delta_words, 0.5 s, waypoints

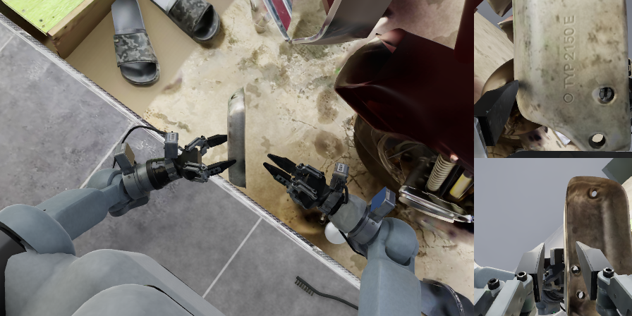R 67 1060 198, -84 -15 53, 31 66 69, 31. L -6 1126 241, 94 -21 27, 5 -70 -71, 96. Camera 1499, 0 98 19, 100 0 0

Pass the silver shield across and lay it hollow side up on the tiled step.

R left 10 away 6 tipaway 0 close 1 L right 5 up 9 near 8 cw 1 tipright 1 close 40
